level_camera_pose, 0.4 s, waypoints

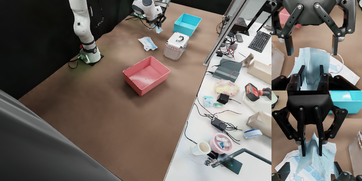R 194 638 1200, 32 79 53, 86 0 -51, 88. L 213 643 1233, -31 79 -53, -86 0 51, 33. Camera 865, 1 82 57, 100 -2 0
R549659550532579553586500449088 L553661558469579447414500551033

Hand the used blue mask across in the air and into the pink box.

R548659550532579553586500449088 L553661559468579447414500552000
